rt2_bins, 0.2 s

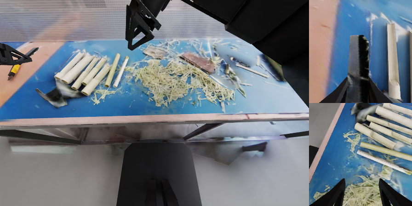R 520 102 169, -18 64 -75, 96 29 1, 52. L 557 567 91, 70 -1 -72, -2 -100 0, 29. Base. Camera 219 26 305, 50 0 -86, 0 -100 -1

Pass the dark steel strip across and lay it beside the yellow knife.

0 128 128 128 128 128 128 121 132 148 122 126 130 146 255 128 128 128
